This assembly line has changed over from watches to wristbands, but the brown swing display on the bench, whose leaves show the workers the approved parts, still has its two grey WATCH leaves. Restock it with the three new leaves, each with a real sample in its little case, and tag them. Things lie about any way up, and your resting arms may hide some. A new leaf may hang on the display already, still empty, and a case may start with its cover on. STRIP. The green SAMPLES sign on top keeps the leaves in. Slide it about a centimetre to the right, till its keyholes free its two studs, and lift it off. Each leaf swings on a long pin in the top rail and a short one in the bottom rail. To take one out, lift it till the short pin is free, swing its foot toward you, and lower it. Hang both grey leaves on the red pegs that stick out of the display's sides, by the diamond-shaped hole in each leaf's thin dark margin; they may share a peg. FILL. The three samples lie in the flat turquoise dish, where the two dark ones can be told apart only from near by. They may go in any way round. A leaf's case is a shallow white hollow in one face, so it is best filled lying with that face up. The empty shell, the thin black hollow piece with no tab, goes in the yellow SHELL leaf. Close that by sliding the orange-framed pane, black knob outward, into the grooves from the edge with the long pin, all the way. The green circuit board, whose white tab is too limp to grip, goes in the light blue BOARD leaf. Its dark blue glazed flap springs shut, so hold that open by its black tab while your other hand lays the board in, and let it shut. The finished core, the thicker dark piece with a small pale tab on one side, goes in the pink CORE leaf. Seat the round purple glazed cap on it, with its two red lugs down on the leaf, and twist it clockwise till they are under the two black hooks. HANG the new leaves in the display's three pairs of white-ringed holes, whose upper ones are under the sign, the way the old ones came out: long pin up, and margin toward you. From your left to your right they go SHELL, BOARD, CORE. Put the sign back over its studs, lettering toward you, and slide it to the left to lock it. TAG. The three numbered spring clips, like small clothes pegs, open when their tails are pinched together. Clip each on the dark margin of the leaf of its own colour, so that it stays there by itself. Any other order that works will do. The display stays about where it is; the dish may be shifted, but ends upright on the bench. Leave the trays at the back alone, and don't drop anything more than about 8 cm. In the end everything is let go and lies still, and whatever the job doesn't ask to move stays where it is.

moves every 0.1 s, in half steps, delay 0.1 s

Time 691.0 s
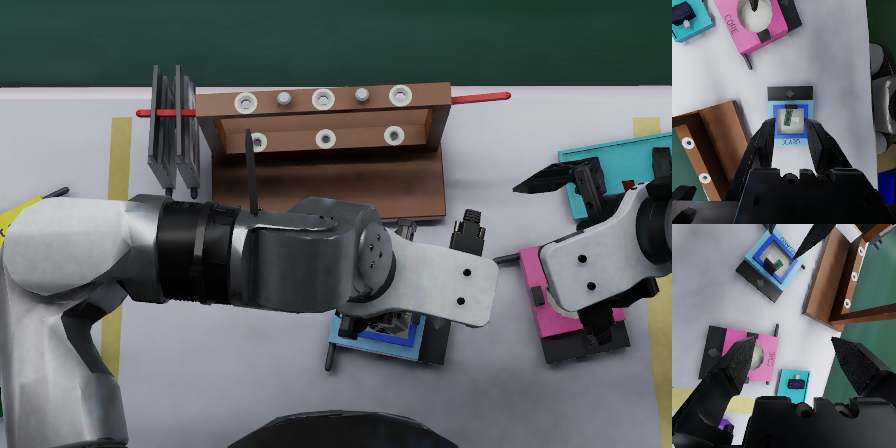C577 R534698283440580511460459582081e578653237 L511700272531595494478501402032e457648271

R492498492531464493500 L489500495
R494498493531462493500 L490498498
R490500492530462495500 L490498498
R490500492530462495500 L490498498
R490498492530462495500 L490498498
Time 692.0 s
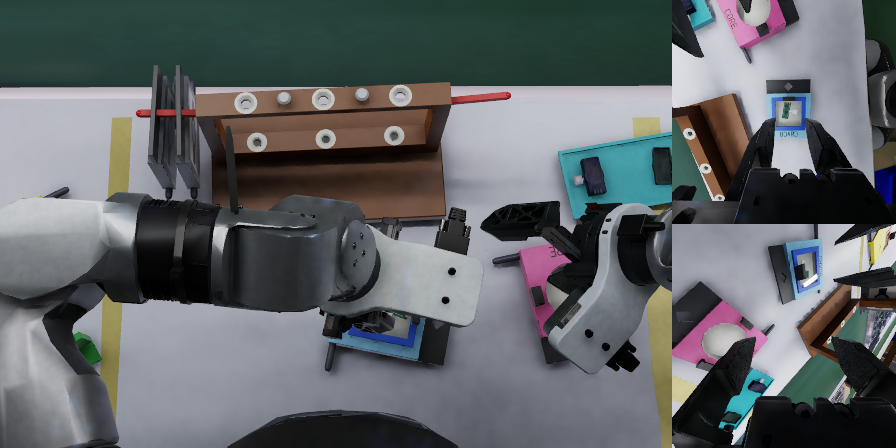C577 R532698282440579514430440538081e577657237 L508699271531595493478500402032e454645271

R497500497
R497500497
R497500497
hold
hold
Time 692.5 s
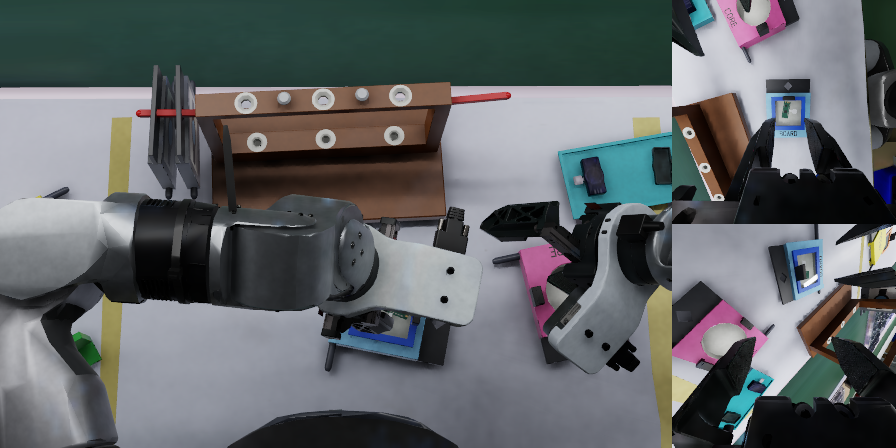C577 R532698281440579513429440538082e577657237 L508699271531595493479500402032e454645271

hold
R495500496511488500500 L497498501
R492500492520474498500 L496498500
R492502492528464495500 L493496501
R492504492529462493500 L494496500
R493504495529464493500 L492494499
R496504494528464490500 L492494499
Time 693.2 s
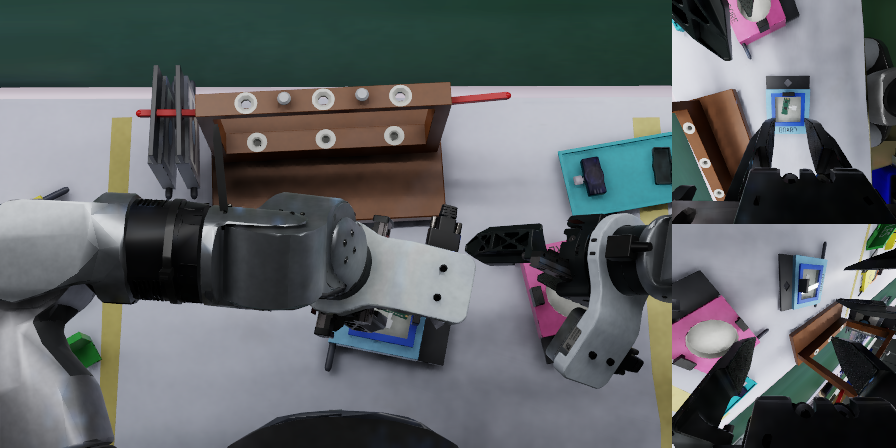C577 R529698279438578512423437510082e576659238 L506698272531595493479500402032e453645270

R494504493528462490500 L492494499
R492504492527460487500 L492494499
R492506492525460487500 L492494499
R492506492525460487500 L489494500
R493508491523460486500 L490496498
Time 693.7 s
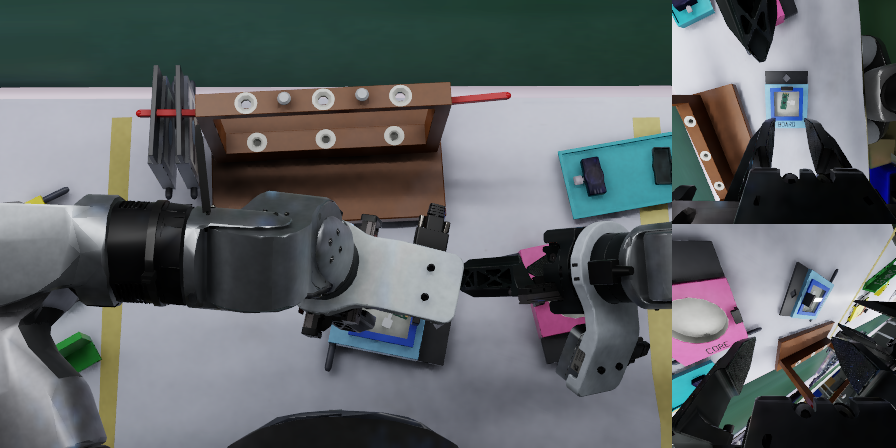C577 R526699277440580509421443475082e574662241 L504697271531595493479500402032e450643270

R495508491522462483500 L489494500
R495510491521462481500e492498518 L489494500
R492510492521460481500e491494520 L489494500
R493514491517460479500 L487494499
R494518489516460478500 L487494499
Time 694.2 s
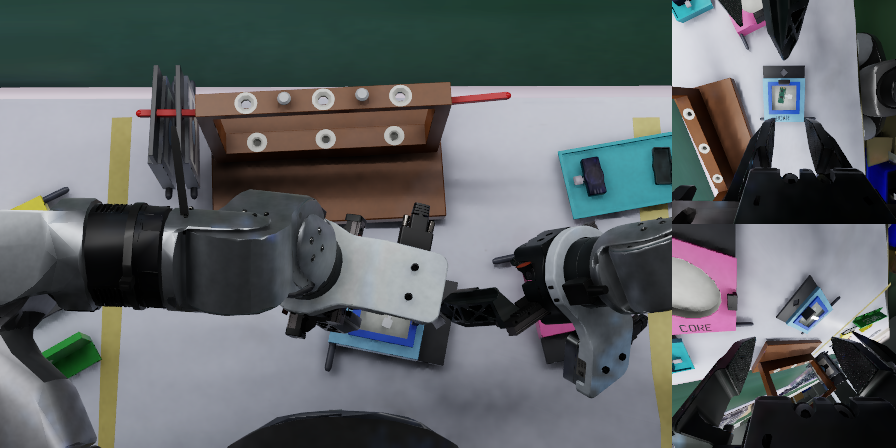C577 R524700275447585505428458444082e571664245 L501695271531595492479499402032e447642268

R492518488516460478500 L485494500
R494518489516460476500 L487494501
R493518491514460478500 L484492502
R493520491514460478500 L484494502
R493522491515462476500 L481494503
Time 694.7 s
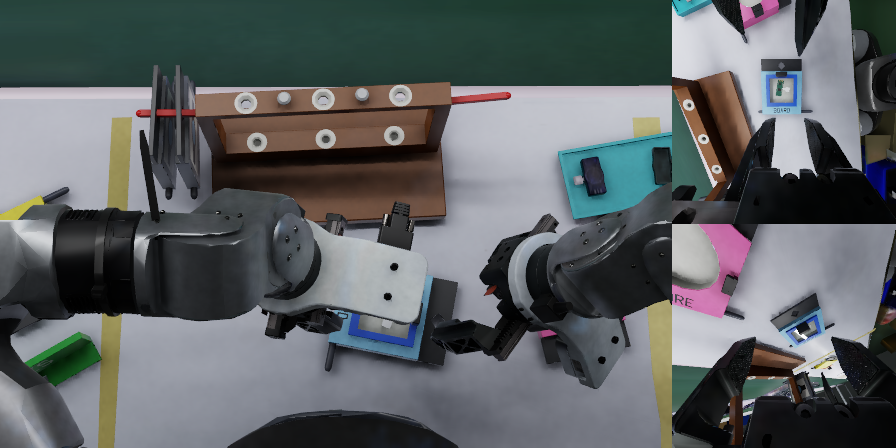C577 R521702273458591500445475420082e569662251 L498694271531595492479499402032e444640267

R491522490514460478500 L481494503
R491520490513462479500 L480496500
R496520494515468480500 L483498499
R496516494513474484500 L487500501
R497514497512480488500e495480511 L488500502
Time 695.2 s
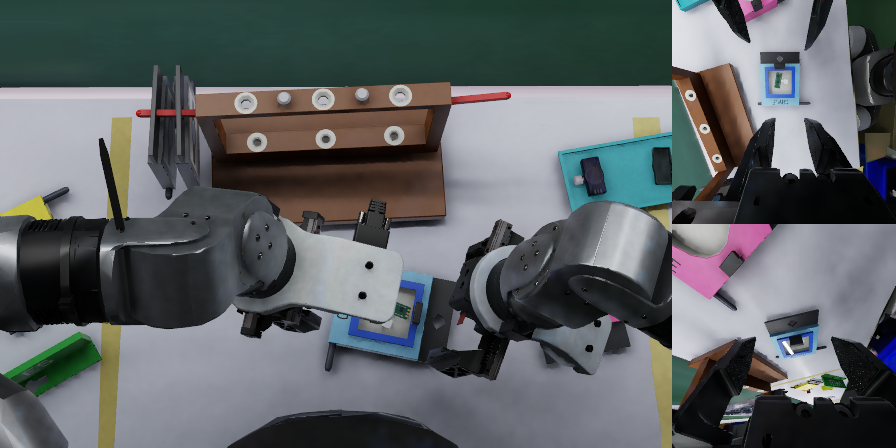C577 R519705270471596499466488407082e566659256 L494692271531595492479499402032e440639264

R498512499512484492500e498478510 L488500502
R496514498511484494500 L491500501
R493514497511484494500 L491502501
R493510501511484494500 L491502501
R496506505509490495500e496484509 L492502503
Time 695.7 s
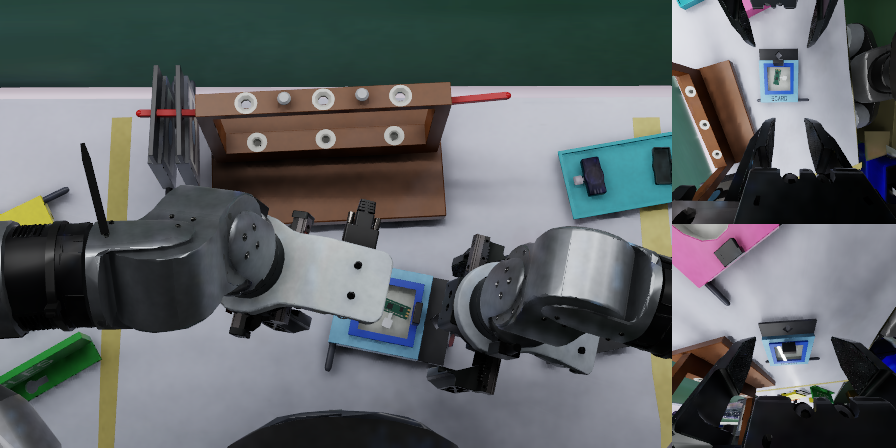C577 R518708268475597501478496403082e565657257 L492691271532595492479499402032e439638263

R501502509506496496500e500482506 L495504502
R500502504 L497504501
R500504500 L497504501
L497504501
R500502504 L497504501
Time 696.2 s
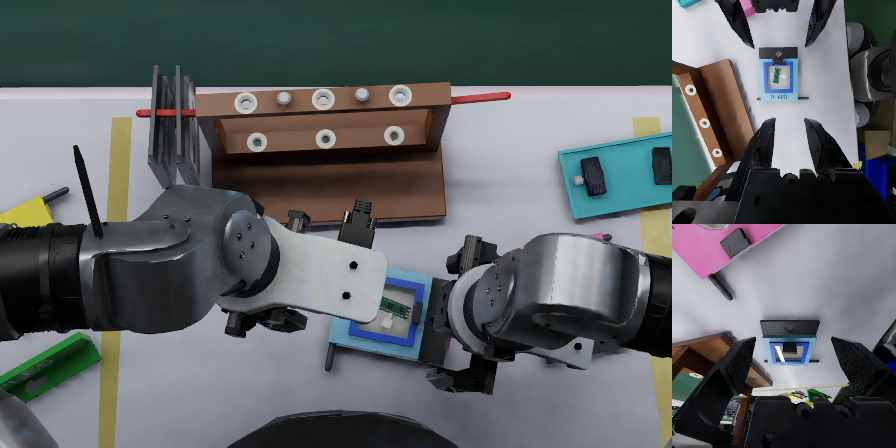C577 R518708269477597504480499402082e564655258 L492691271531595492478499402032e438638263

R500502504 L499504502
hold
hold
hold
hold
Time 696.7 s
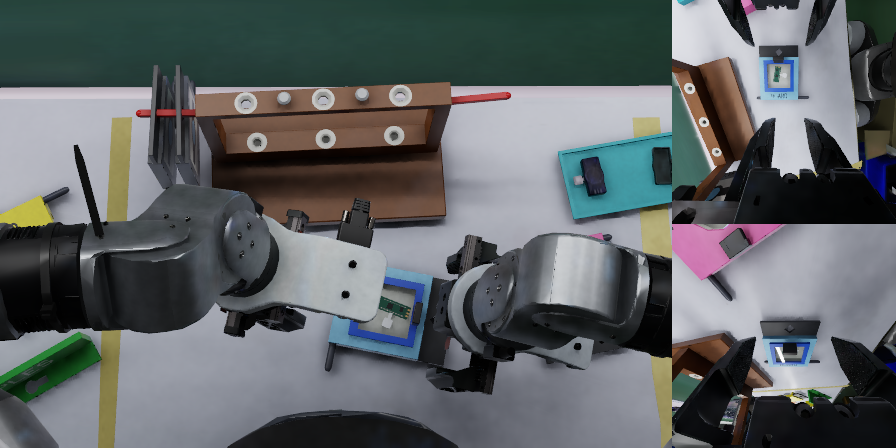C577 R518708269477597504480499402082e564655258 L492692271531595492479499402032e438638263

hold
R495504502501500503500
R491508505500498504500
R491514505
R494516504e501488503
R496516500e500484504
R498510499
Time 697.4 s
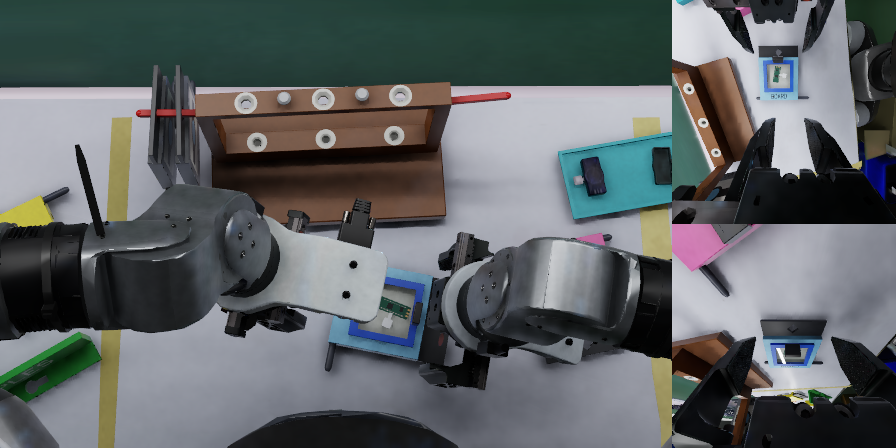C577 R516710271475597505481500402082e564655259 L492692271531595492479499402032e438638263

R499510493
R499510497
R496512498e498488504
R496512498e498486504
R501508498
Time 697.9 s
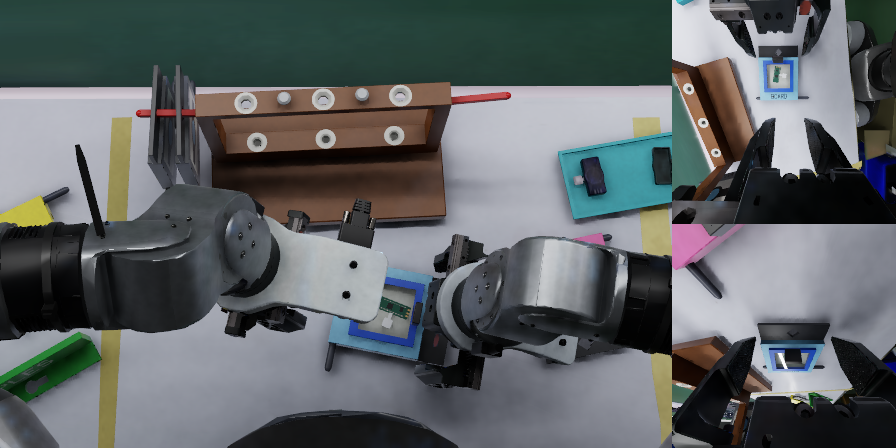C577 R515713271475597505481500402082e563654260 L492692271531595492479499402032e438638263

R502504494
hold
hold
hold
hold
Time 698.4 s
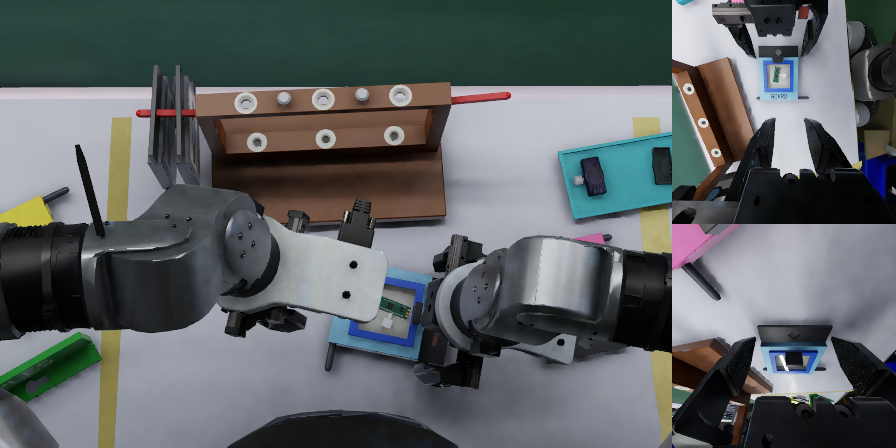C577 R516713271475597504480499402082e563653260 L492692271531595492479499402032e438638263

hold
R500500500500502500460 L500500500500500500540
R500500500500500500460 L500500500500500500540
R500500500500500500460 L500500500500500500537
R500500500502500501460 L500500500500500500517
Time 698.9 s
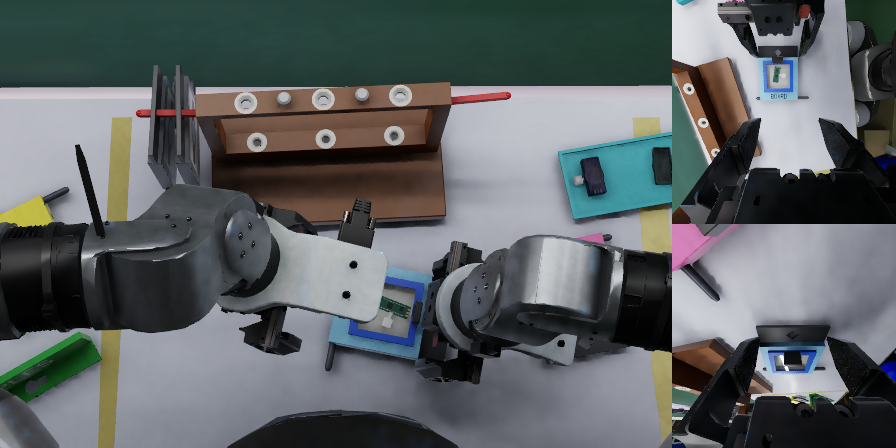C577 R516713270475597504480499402072e563653260 L492692271531595492479499402076e438638263

R501500503502500501460 L500500500500500500507
hold
hold
hold
R498470499498504504490 L498494504501498498500
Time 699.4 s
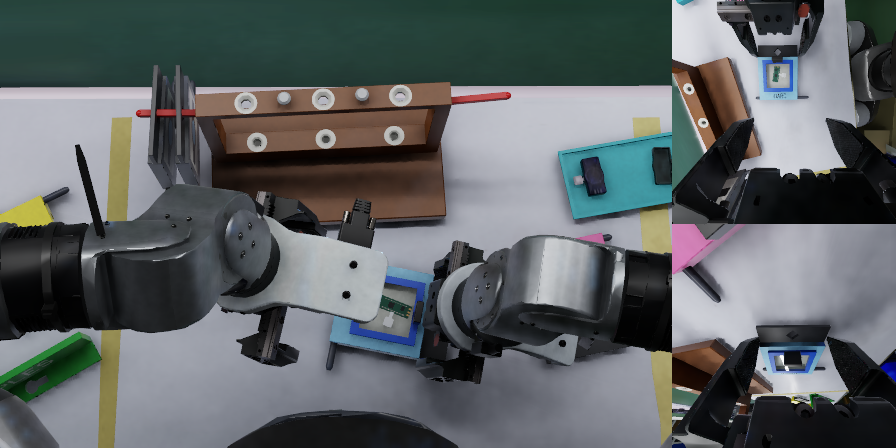C577 R516713271475597504480499402072e564652260 L492692271531595492479499402082e438638263

R496440498495508507490 L494488508500494494500
R493440497494508508490 L494488508500494494500
R483460495488514519490 L497484512501494492500
R483476495481522525490 L497480512500494489500
R477478503479530530490 L495476517501492487500
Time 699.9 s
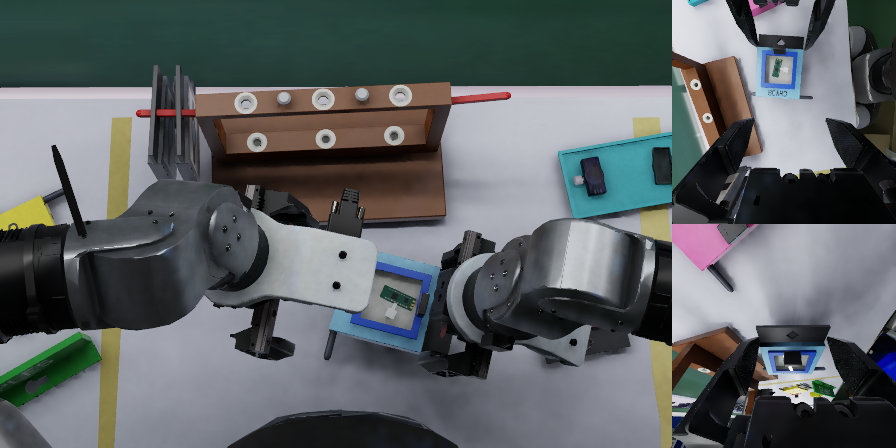C577 R516705270469595502471492405072e566648258 L491690273535593494483500401082e436638261

R470478505480532533490 L495474517501492487500
R467478506480532533490 L496474516503492488500
R467478506479532535490 L493474517503490488500
R465478507479532535490 L493472517501492487500
R464478509479534535490 L495472517499492487500
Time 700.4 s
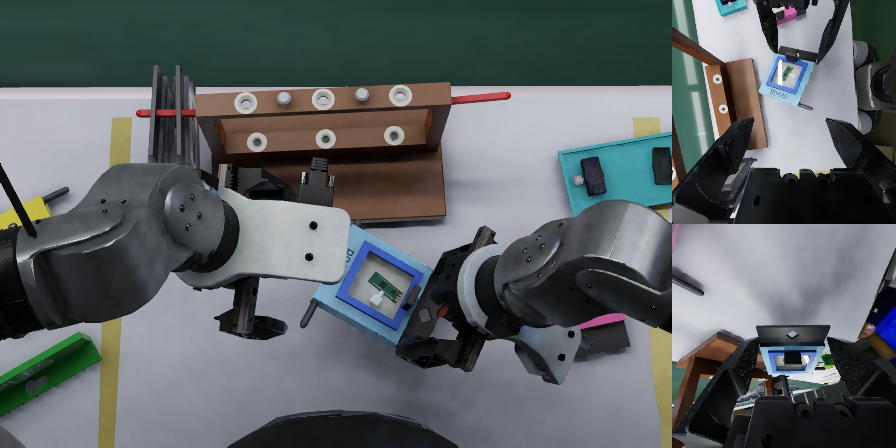C577 R511703271450587497453471416072e569650254 L489685276543590498490502401082e432637257

R461478510481534535490 L495470517501492487500
R463478511481534535490 L492470518501492487500
R460478512481534535490 L492468518501492487500
R460476512481534535490 L492468518501492487500
R460476513481534535490 L491468520501492487500
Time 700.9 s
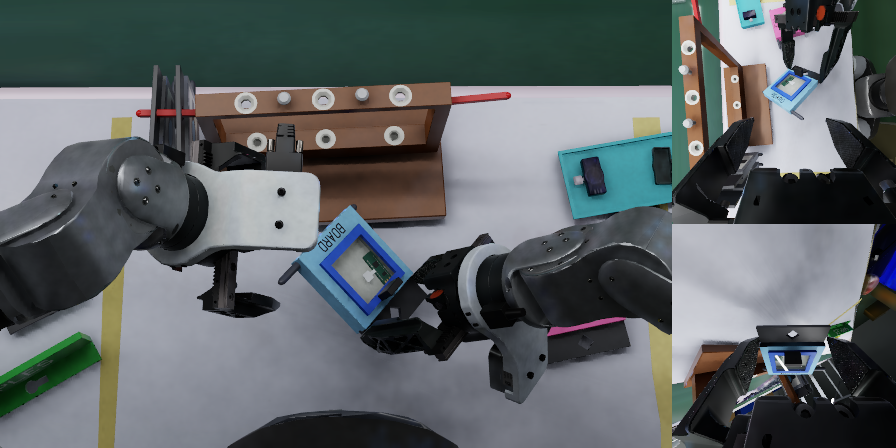C577 R505701272433574500443449436072e571653251 L487679280550586500496502400082e429636254

R460476513481534535490 L490468520502492486500
R462476514481534535490 L491466520502492486500
R462474514480534537490 L491466520501492487500
R462474514480532537490 L491466520499492487500
R460472512480532537490 L490464520501490487500
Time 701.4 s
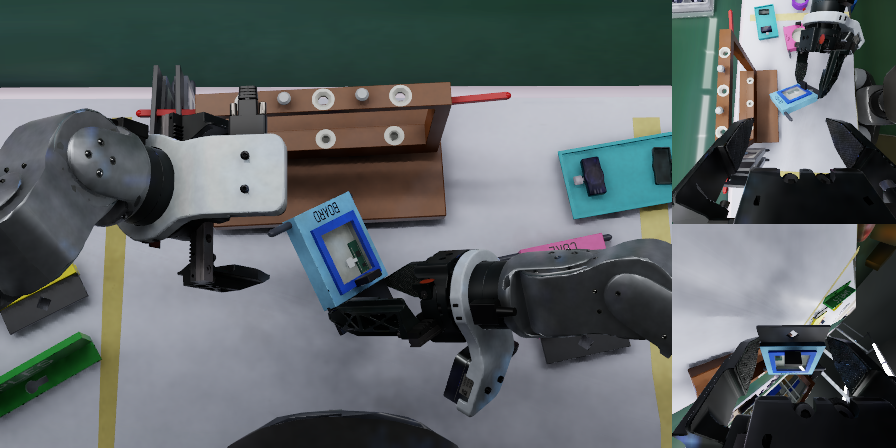C577 R499700274420559509443429460072e572659247 L485674284557582503503502400082e427636251

R462472512480532537490 L489462521502490486500
R465474511480532537490 L491462520502492486500
R465472511482532538490 L491462522502492486500
R468474510483532536490 L490462520502492486500
R469472511483532536490 L489460521502492486500
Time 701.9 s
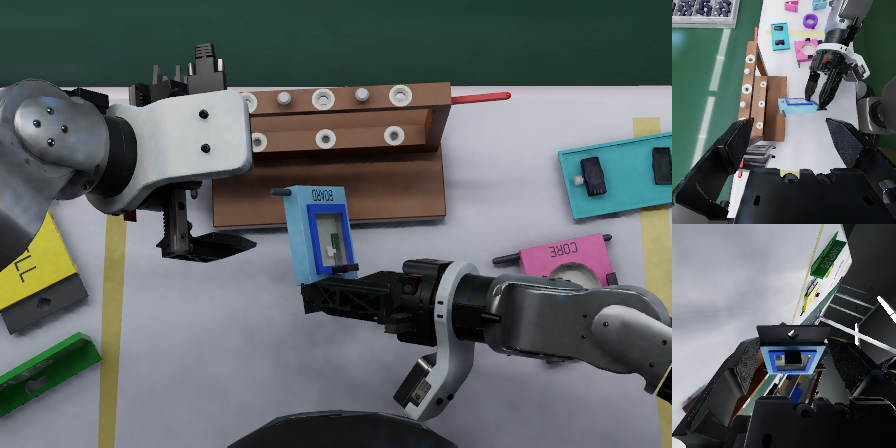C577 R493698275413543523453413485072e571666243 L482668289563577508510502401082e427635250

R473474513482532538490 L490460520502492486500
R476474511482530538490 L489460521501490487500
R478474512482530538490 L490460520501490487500
R478474510484530539490e479546467 L490462520501490487500e499506502
R480474511484530539490e476546464 L488462519502492486500e499506502
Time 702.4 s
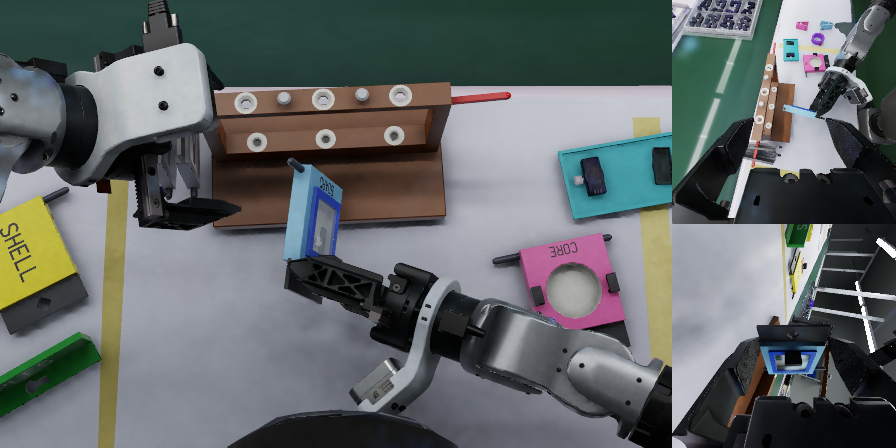C577 R489697278413528539473404509072e569674237 L479662293569572512517500401082e426635249

R483474510485530537490 L488462519504492486500
R488474512488528534490 L488462519503492488500
R489476506493518527490 L492472514502494490500
R491478507497508518490 L495476511503496493500
R490482509499502513490 L498480506502498494500
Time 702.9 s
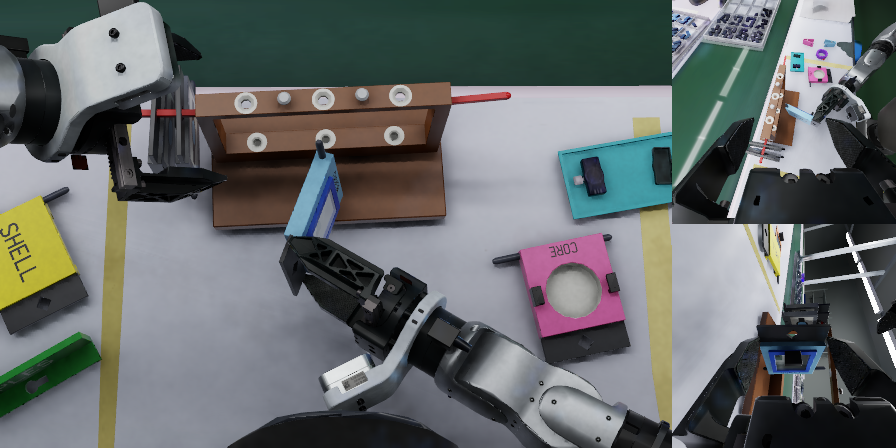C577 R488696281417519553492403521072e565680231 L477657297573567516523499403082e426635250

R491484511500502511490 L498482504502498494500
R492484510500500511490 L498484504
R491486507500500511490 L499484502
R491486507500500511490 L498484504502498494500
R491486507501500509490 L498484504502498494500
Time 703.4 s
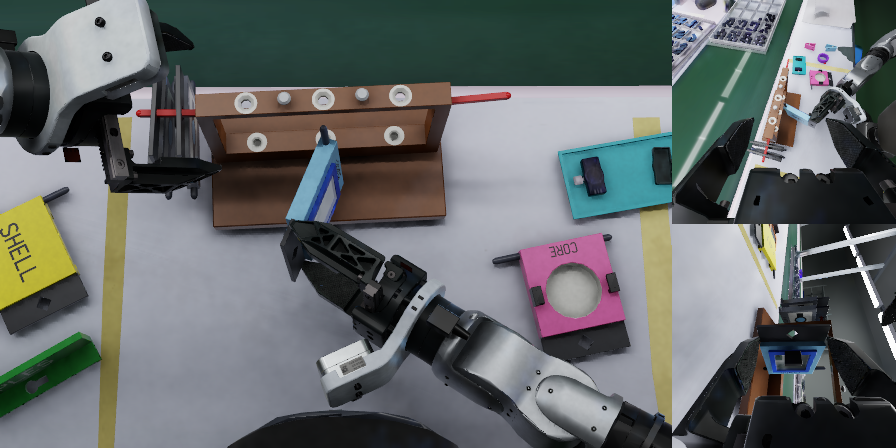C577 R488696284418517555495403522072e564681233 L476655298574565517524498403082e426635250

R491486505501498509490 L501486503
R491486501501498507490 L500488500
R491486496500498506490 L503490499
R490486494500498506490 L503490499
R490486494500498506490 L503490499
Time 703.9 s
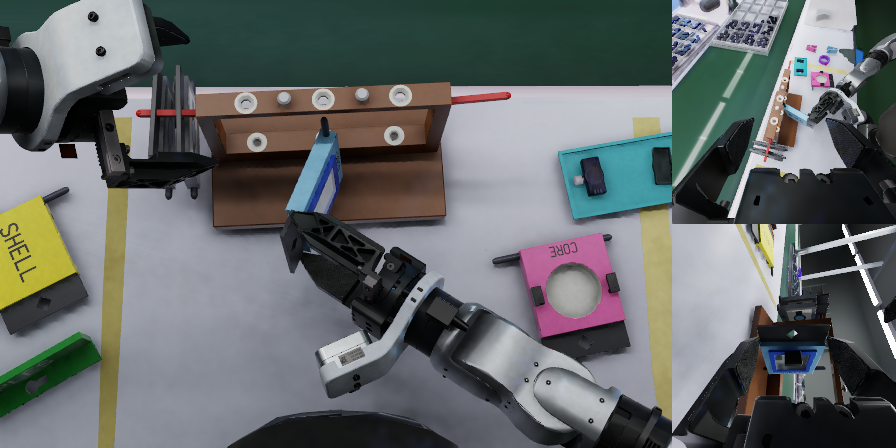C577 R488696285418517555495403523072e563681233 L476655298574565518525499403082e426635250

R492486494501498507490 L503490499
R492488494501498507490 L501492498
R493490495502498505490 L501494498
R495494496
R497496497
